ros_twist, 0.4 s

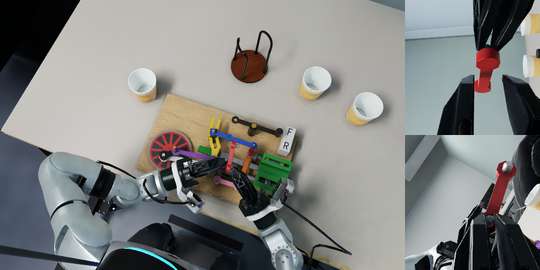R 262 -33 164, 47 81 34, 52 5 -85, 7. L 269 2 165, 65 -74 16, 20 -4 -98, 23. Camera 61 -52 944, 30 14 -94, 43 -90 0

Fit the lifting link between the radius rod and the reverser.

right_twist: {linear: {x: 0.000, y: 0.000, z: 0.000}, angular: {x: 0.00, y: 0.00, z: 0.00}}
right_gripper: {position: 0.000}
left_twist: {linear: {x: 0.020, y: -0.022, z: 0.006}, angular: {x: 0.00, y: 0.00, z: 0.00}}
left_gripper: {position: 0.023}
